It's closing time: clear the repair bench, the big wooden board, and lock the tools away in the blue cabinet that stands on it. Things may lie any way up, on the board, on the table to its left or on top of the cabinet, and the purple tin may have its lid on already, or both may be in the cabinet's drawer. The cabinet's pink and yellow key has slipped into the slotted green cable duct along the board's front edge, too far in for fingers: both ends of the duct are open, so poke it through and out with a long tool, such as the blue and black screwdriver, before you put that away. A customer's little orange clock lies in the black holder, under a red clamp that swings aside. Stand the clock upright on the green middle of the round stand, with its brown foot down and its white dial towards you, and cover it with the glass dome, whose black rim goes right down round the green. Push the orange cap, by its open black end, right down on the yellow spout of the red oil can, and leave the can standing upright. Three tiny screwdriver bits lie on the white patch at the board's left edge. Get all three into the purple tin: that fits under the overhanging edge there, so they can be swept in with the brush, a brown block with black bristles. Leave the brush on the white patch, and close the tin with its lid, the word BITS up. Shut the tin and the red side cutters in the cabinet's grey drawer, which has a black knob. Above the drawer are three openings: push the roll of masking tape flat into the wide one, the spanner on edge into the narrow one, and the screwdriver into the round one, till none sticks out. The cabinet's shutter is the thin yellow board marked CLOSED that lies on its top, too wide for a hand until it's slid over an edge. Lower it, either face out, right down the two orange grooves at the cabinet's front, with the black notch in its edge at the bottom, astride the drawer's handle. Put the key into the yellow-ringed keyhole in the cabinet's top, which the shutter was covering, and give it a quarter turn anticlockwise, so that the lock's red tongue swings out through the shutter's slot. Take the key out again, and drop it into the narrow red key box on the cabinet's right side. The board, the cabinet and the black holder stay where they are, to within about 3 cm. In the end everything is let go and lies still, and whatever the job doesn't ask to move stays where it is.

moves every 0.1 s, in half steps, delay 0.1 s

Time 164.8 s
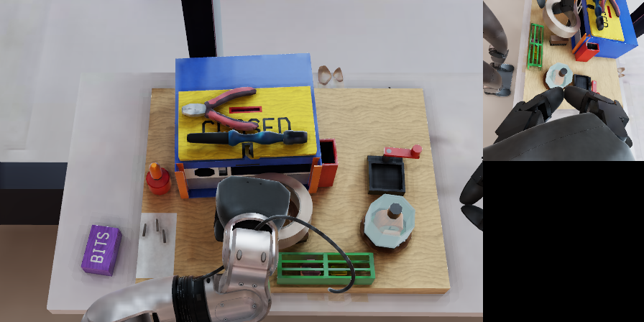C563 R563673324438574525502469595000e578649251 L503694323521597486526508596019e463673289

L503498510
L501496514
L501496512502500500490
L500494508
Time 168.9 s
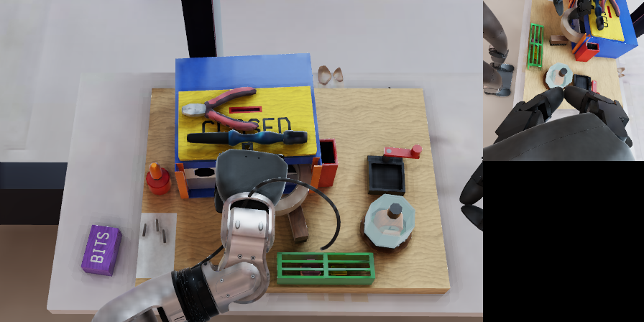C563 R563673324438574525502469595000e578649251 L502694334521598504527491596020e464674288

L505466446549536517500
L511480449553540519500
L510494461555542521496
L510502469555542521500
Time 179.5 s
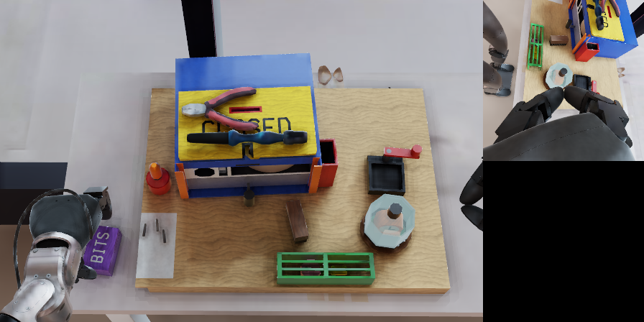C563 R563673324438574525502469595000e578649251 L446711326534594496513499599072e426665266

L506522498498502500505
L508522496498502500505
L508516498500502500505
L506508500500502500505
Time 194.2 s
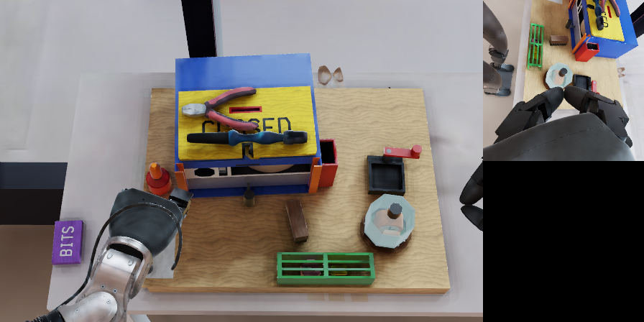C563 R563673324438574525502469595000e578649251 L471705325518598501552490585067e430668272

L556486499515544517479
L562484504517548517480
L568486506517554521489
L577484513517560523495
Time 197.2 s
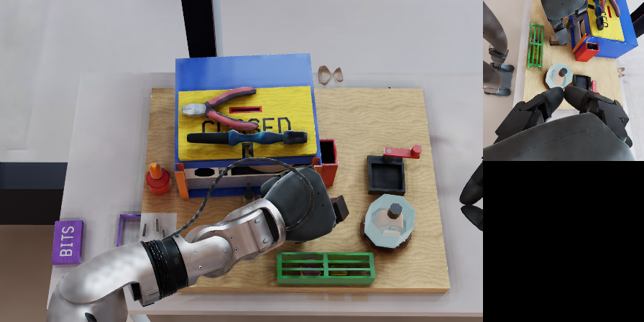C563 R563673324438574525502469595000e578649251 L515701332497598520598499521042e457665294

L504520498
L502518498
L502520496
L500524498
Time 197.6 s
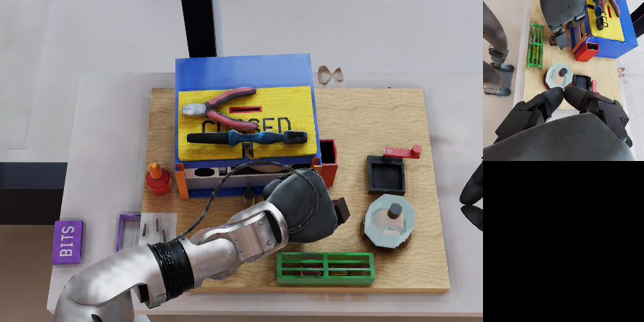C563 R563673324438574525502469595000e578649251 L515704333497598520598499521042e459666294

L500524498
L500520498
L500514496
L500510494
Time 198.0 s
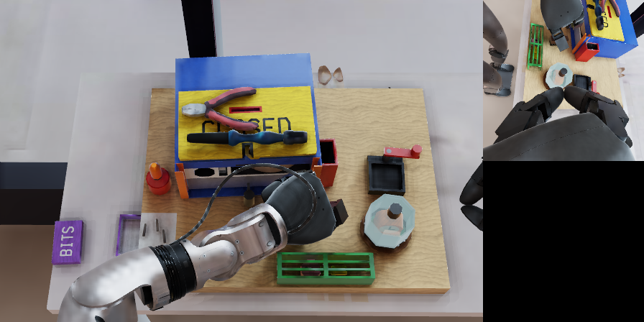C563 R563673324438574525502469595000e578649251 L515706333497598520598499522042e459667293

L502508494498500502461
L502508494498500502461
L502508494498500502474
L500506496498500502486
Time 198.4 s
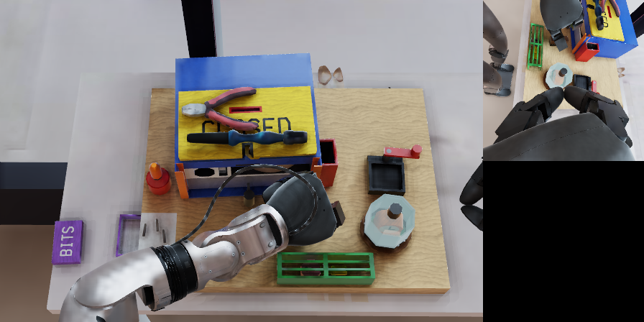C563 R563673324438574525502469595000e578649251 L515707333497598520598499522018e460667293

L500506496498500502486
L498506496498500502486
L498506496
L500506496
L500506496
L498506496
L498506496
L498506496
L500506496
L500506496
L498506496
L494476498500502500490
L488446499
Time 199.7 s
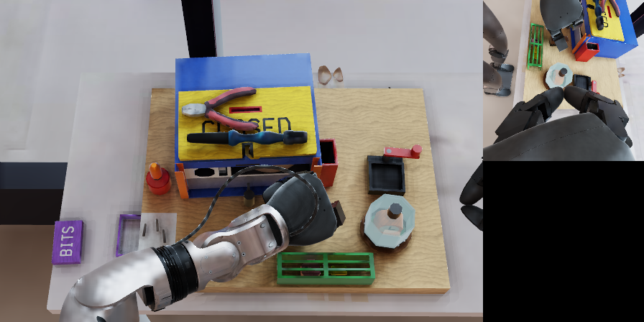C563 R563673324438574525502469595000e578649251 L515706333496598520598499522018e459666293

L470420496500506498490
L456408495500508494490
L438428494500512496490
L441444487498516494490
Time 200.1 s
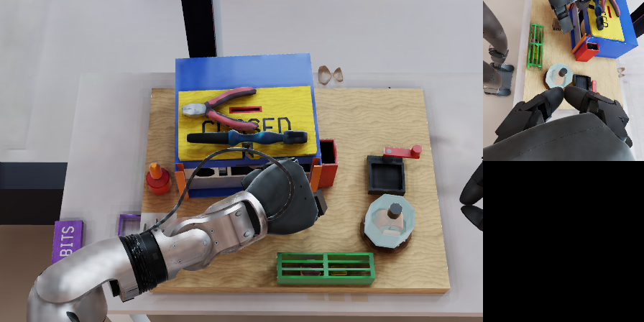C563 R563673324438574525502469595000e578649251 L506696333494598521598502520018e450661294

L447460493498514494490
L447470491500514494490
L440482494500514494490
L438486498500512494490
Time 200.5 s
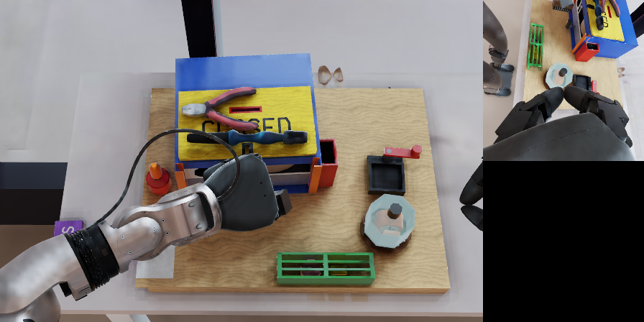C563 R563673324438574525502469595000e578649251 L493691332496598521599502512018e439655290

L444500495498514494490
L436512498500512494490
L438518500500510496490
L448526501502508498490
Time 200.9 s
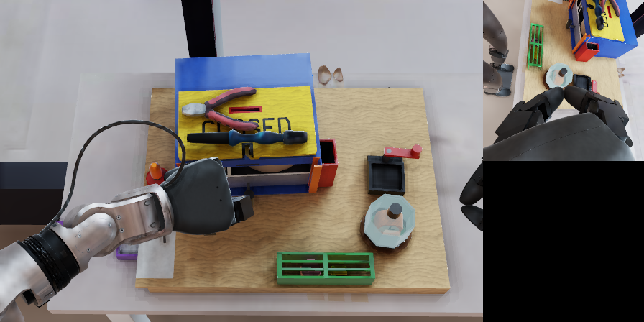C563 R563673324438574525502469595000e578649251 L482693331500598520600499504018e433653286

L456532501500506500490
L462532502
L466526504500502500490
L472522504
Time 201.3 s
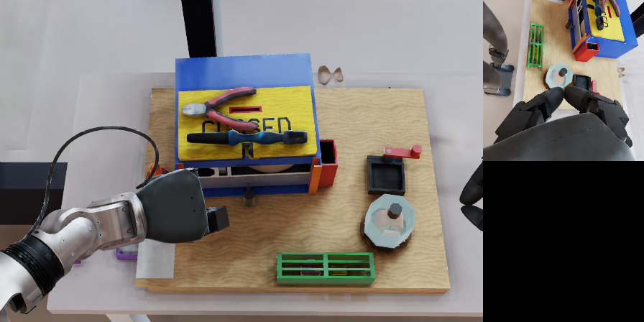C563 R563673324438574525502469595000e578649251 L477698330501598520600499501018e431653284

L480512505
L488510505
L492510504502500500490
L492512504
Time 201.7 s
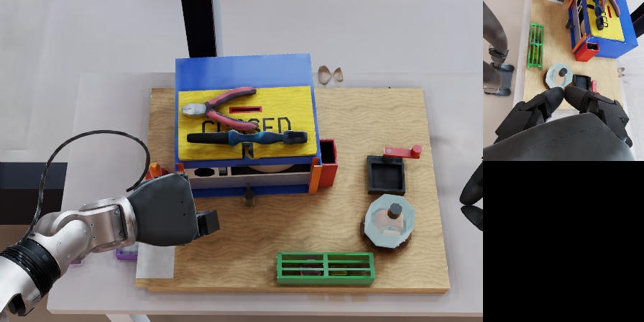C563 R563673324438574525502469595000e578649251 L474702330501598520600499500018e431654284

L492512504
L494512504
L494514504
L494508506
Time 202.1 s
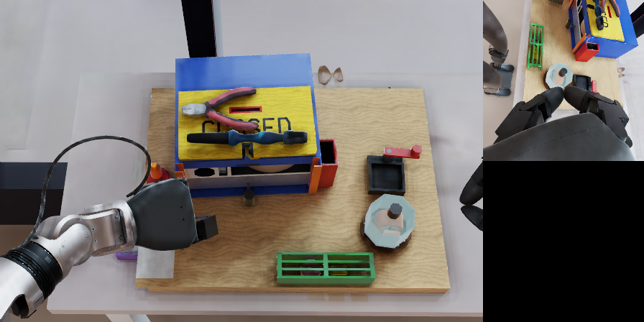C563 R563673324438574525502469595000e578649251 L473704330501598520600500499018e432655284

L494500506
L496496504
L498496504
L498496504
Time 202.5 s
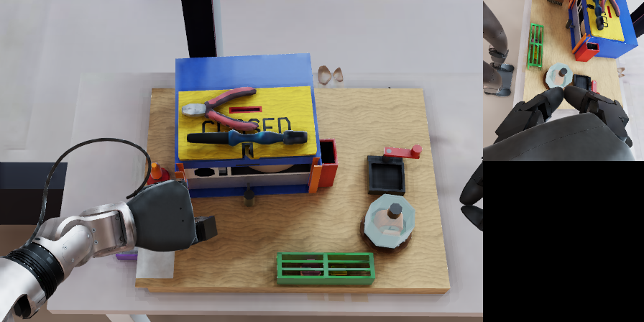C563 R563673324438574525502469595000e578649251 L473705330500598520600500499018e432656284

L496496504
L498496504
L498496502
L498498502
L498498502
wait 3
L498506500
L498514502500500498490
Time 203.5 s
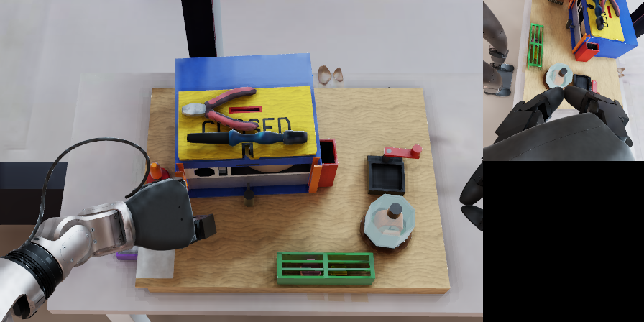C563 R563673324438574525502469595000e578649251 L473705331501598521600499500018e432656284

L488514503
L480510499
L474506498
L472506496
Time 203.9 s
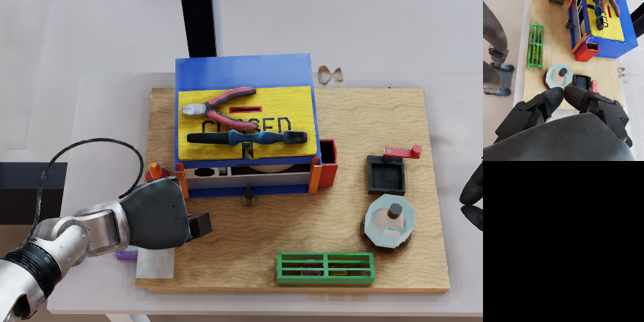C563 R563673324438574525502469595000e578649251 L471706331503598521600497500018e432656284

L472506496
L470506496
L472506496
L470506496
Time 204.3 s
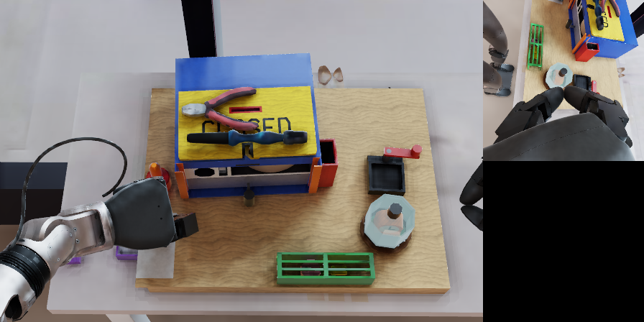C563 R563673324438574525502469595000e578649251 L466706331503598521600497500019e431655283

L470506496
L470506494
L478500495
L484494495
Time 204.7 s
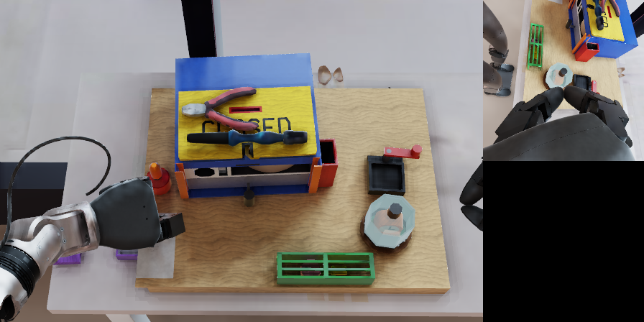C563 R563673324438574525502469595000e578649251 L462706331503598521600497500019e430654282

L504494492
L517496491
L528496492
L524496495
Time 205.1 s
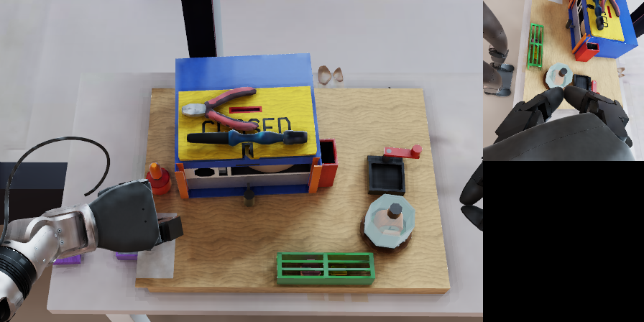C563 R563673324438574525502469595000e578649251 L462705330501598521600499499019e429654281

L520498495
L518504495
L516508497
L516510497
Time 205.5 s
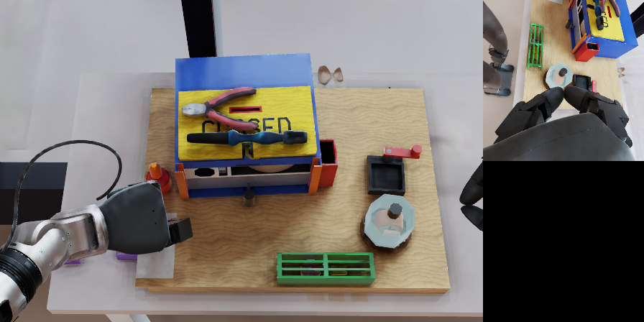C563 R563673324438574525502469595000e578649251 L465705329501598521600499500019e429654281

L514510497
L510506495
L506504496
L504504496
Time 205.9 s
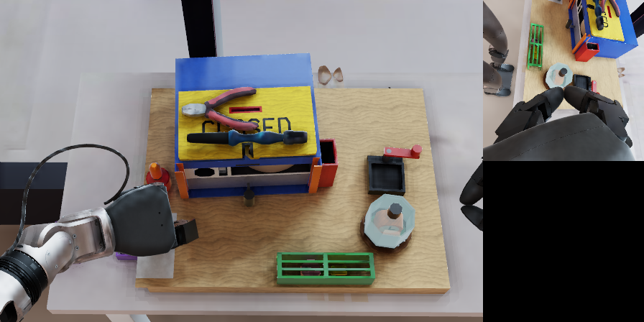C563 R563673324438574525502469595000e578649251 L467706329501598521600499500019e430655282

L502504498
hold
L502502498
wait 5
L500500500500500500517
L500500500500500500517
L500500500500500500514
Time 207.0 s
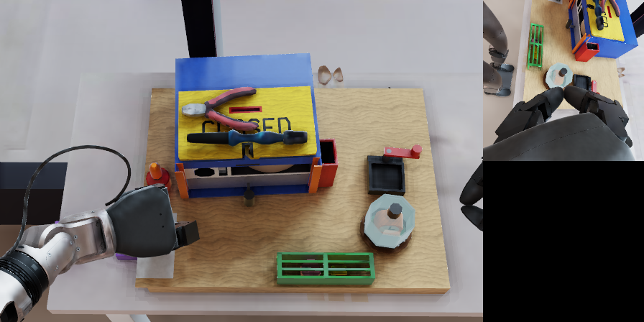C563 R563673324438574525502469595000e578649251 L467707329501598521600499500020e430655282

L500500500500500500510
L500476496500500500508
L500454492500500500506
L537452480514518495506
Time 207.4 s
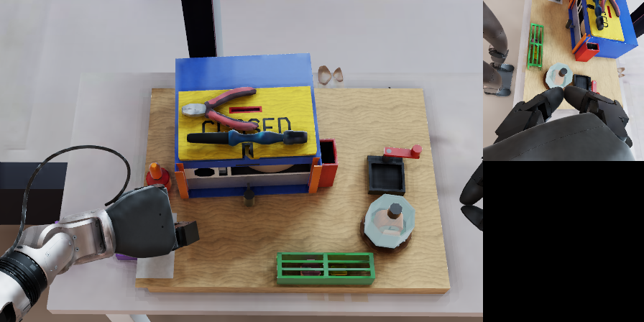C563 R563673324438574525502469595000e578649251 L467705328500598520600500500025e429655281

L574464472529534490505
L602484494543548489506
L613494521551554489506
L608504558552554491507
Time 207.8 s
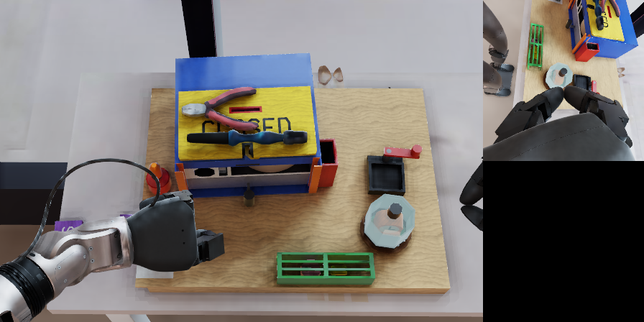C563 R563673324438574525502469595000e578649251 L481700325513593534598494479026e430655282

L585510583550546497506
L559520577534532500506
L524530565522516503506
L506536542510508503505
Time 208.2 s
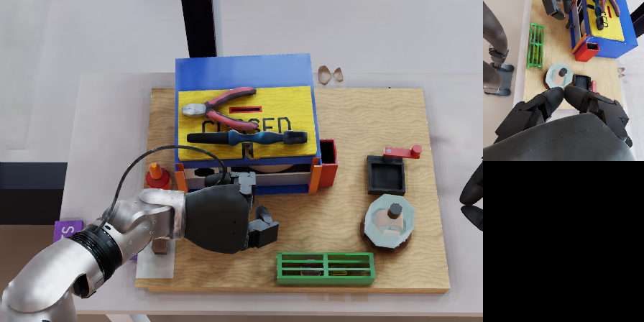C563 R563673324438574525502469595000e578649251 L498701336531581550588496452027e445661292

L502536528506504504505
L491526515504500506505
L492512508502500504505
L494504502502500504471
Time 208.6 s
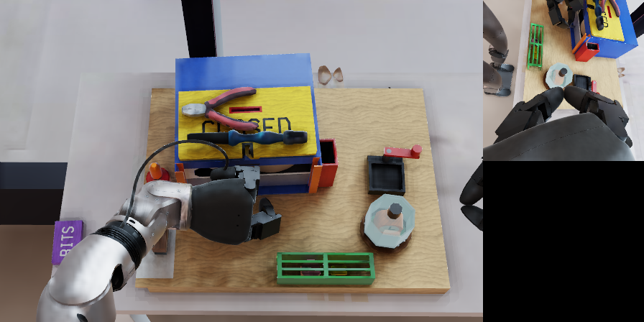C563 R563673324438574525502469595000e578649251 L499706341532579552587498451028e454664294

L496504500500502504471
L498502500502502504480
L500502498500502502489
L500502498500502502489
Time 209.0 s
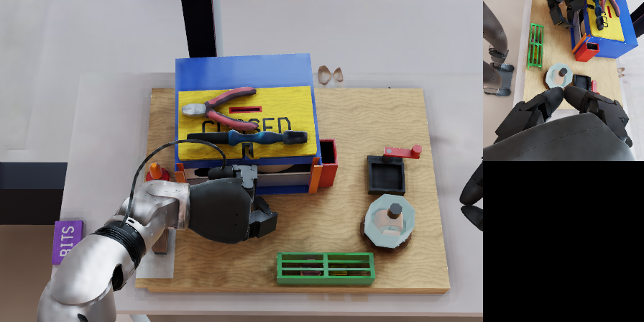C563 R563673324438574525502469595000e578649251 L498707341531579553587499451015e454664294

L500502498500502502489
hold
hold
hold
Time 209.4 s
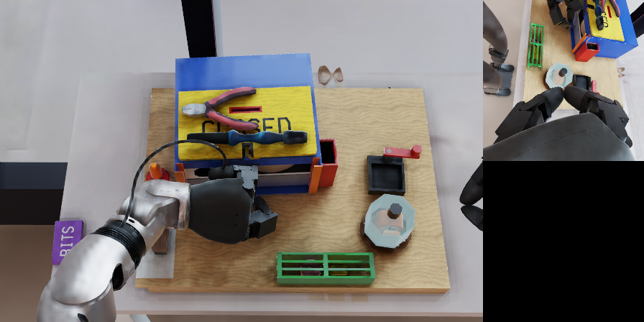C563 R563673324438574525502469595000e578649251 L498707341531579553587500450015e453664293

hold
L501500480
L502500460
L501500448
L501502446
L505500444
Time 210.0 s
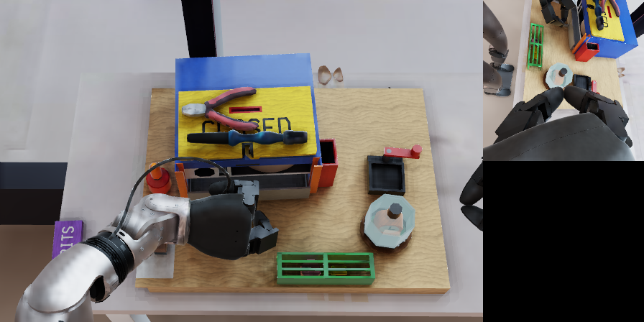C563 R563673324438574525502469595000e578649251 L499707334531579553586500450015e447664291

L503500444
L505500446
L503502454
L504500462
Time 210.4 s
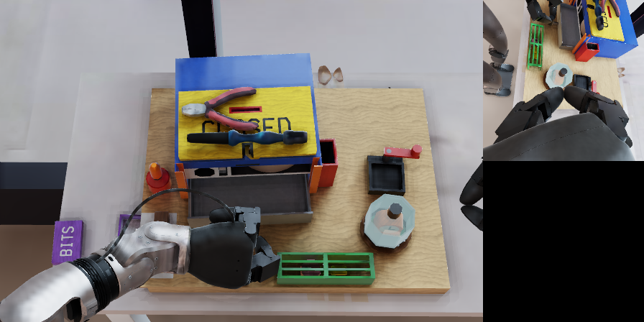C563 R563673324438574525502469595000e578649251 L499706324531579553586500450015e441664287

L501502476e490492497
L501502480e492490500
L501502480
L501502478
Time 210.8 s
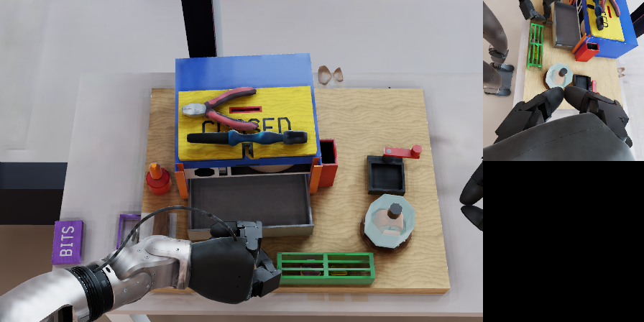C563 R563673324438574525502469595000e578649251 L499706321530579554586502449015e439664286

L501502478
L501502480
L501502480
L501502484
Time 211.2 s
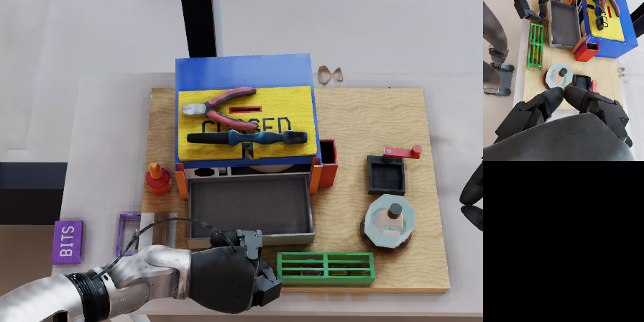C563 R563673324438574525502469595000e578649251 L499706318531579553586501450015e438663286

L501502490
L500502494
L500502494
L500502494
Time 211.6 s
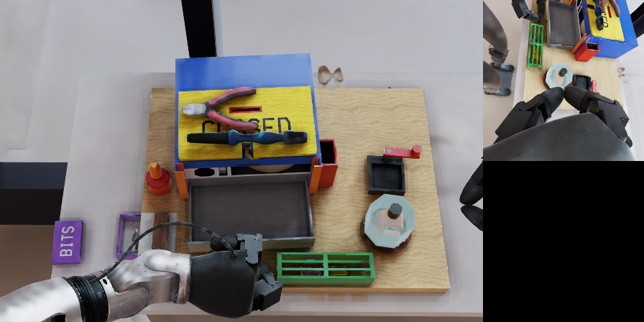C563 R563673324438574525502469595000e578649251 L499706317531579553586500450015e437663285

L500502496
hold
hold
hold
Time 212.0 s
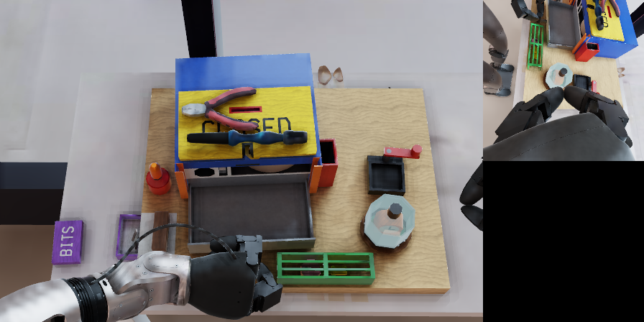C563 R563673324438574525502469595000e578649251 L499706317531579553587500450015e437664285

L500500500500500500514
L500500500500502500514
L500500500500502500511
L502496506502500498507
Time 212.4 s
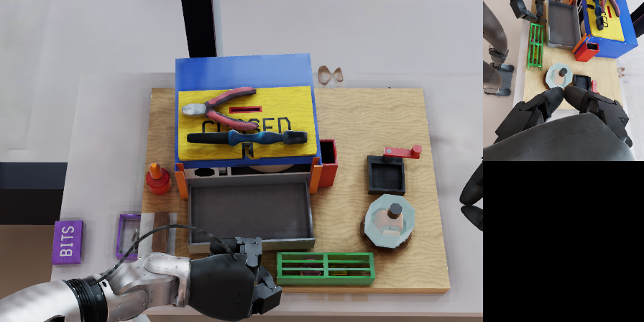C563 R563673324438574525502469595000e578649251 L499707316530580552586500450017e437664285

L496478498502500500506
L491460488504500500505
L477436489500496498505
L470422496494490494505
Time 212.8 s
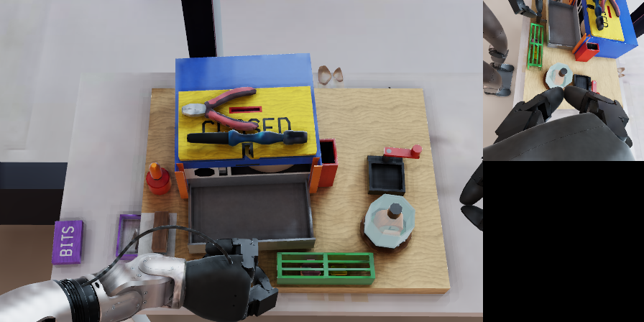C563 R563673324438574525502469595000e578649251 L497704315529580553586501450018e434661284

L448434509488482495505
L443450511484480493505
L441464518486480493505
L437476522486478493500
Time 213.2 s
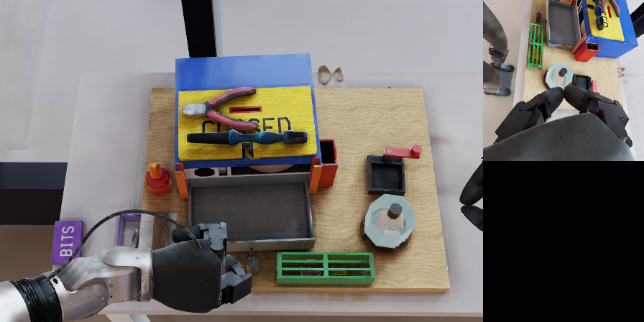C563 R563673324438574525502469595000e578649251 L487695316524583550591498460019e427653280

L431488524486476493500
L427496526486474493500
L425508526486474493495
L425516526486474495495
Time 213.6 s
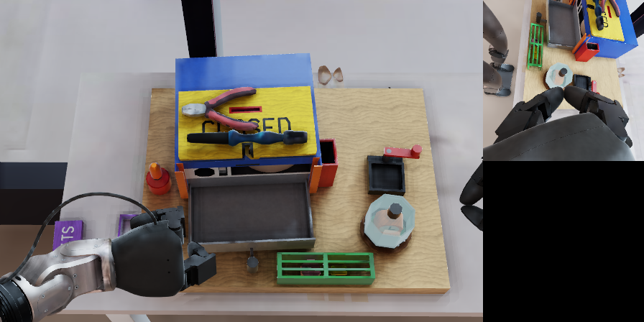C563 R563673324438574525502469595000e578649251 L474694320520587545596491474019e424648275

L426520528486474497500
L425528526488478497500
L427536524490480497500
L431540522492484498500
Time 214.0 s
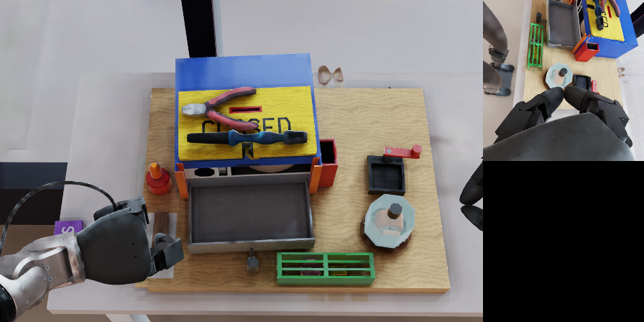C563 R563673324438574525502469595000e578649251 L464698323517590540598488486018e424649274

L453526517496488498500
L461524514498492500500
L469524512
L469528512
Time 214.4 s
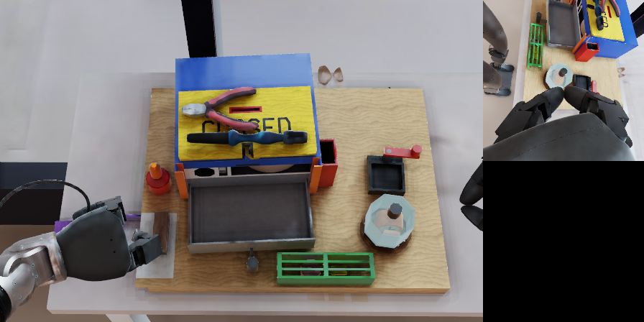C563 R563673324438574525502469595000e578649251 L457704325517591538599486491018e425652276

L471524510
L474520508
L476514505
L478512505
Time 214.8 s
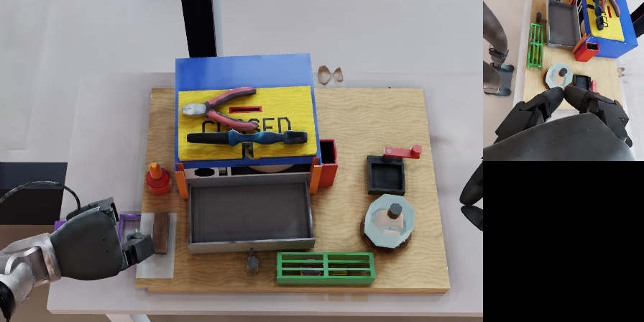C563 R563673324438574525502469595000e578649251 L454708327517591538599485492018e427655277

L480514505
L480514505
L480512503
L484506503
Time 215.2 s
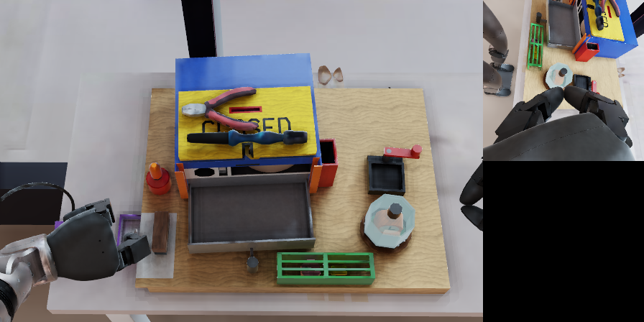C563 R563673324438574525502469595000e578649251 L452710327517591539599485492018e428657278

L488502503
L490500501
L492500500
L492500502
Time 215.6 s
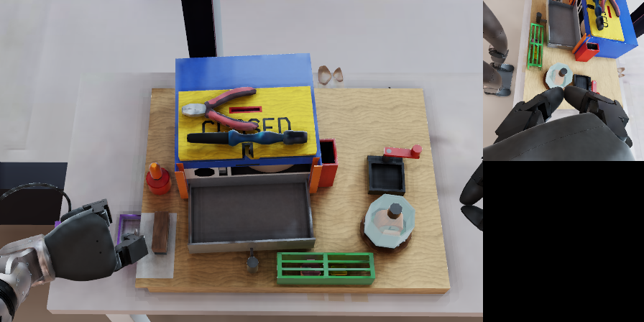C563 R563673324438574525502469595000e578649251 L451711327517591539599485492018e428658278

L492500502
L492500500
L496498500
hold
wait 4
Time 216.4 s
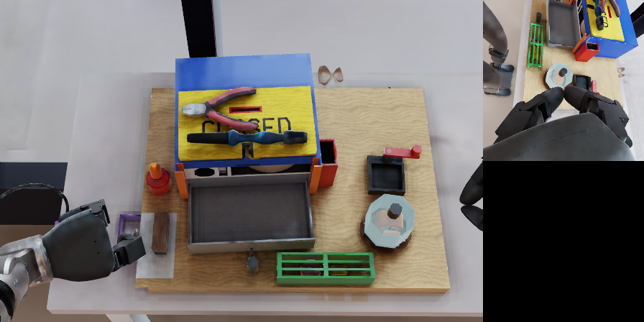C563 R563673324438574525502469595000e578649251 L450711327515591539599486493018e428658278

hold
L500510504
L502518504
L500522506
L498516502
L500516500
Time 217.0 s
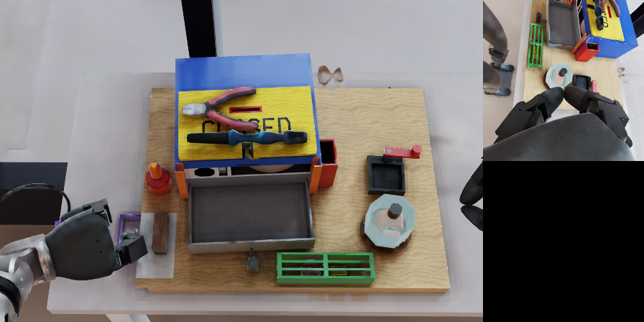C563 R563673324438574525502469595000e578649251 L451713328516591539599486492018e430659279

L500518500
L502520500
L500522500498498500500
L500516498
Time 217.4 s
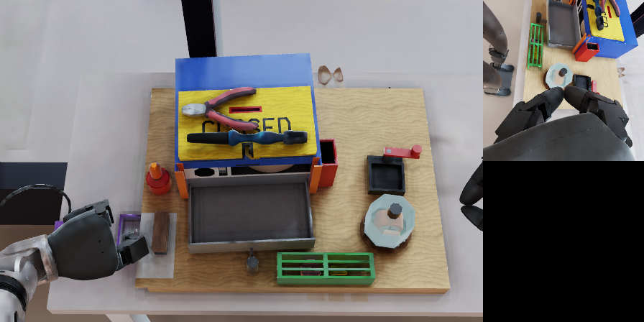C563 R563673324438574525502469595000e578649251 L451715329516591539599486492018e431661280

L500512498
L502508496
L504508496498500500484
L504506496498500500484
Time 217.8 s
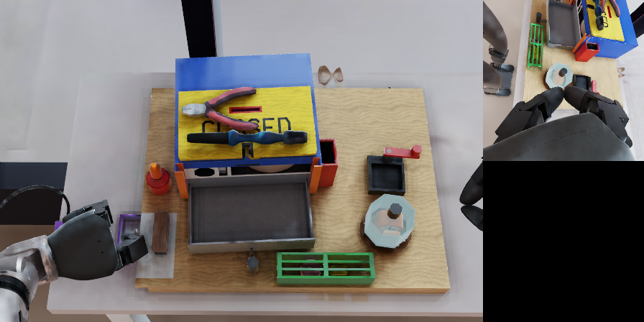C563 R563673324438574525502469595000e578649251 L450716329515590540599486493012e432662281

L504506496498500500491
L502504496
L502504496
L502504496
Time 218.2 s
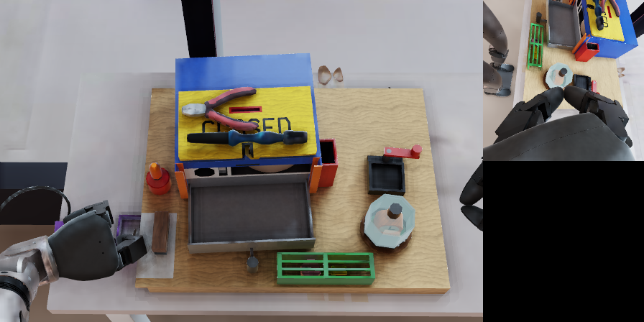C563 R563673324438574525502469595000e578649251 L450716329515590540599487493002e432663281

L500504496
L500504496
L500504496
L500504496
L500504498
L500504498
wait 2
L490498499
L478492501
L478470501
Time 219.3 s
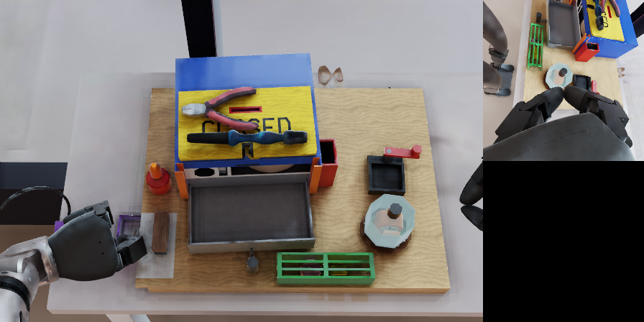C563 R563673324438574525502469595000e578649251 L450716329516591539599486493002e432662280

L480448505
L496424500506500500500
L520414497508502498500
L535406488510502495500
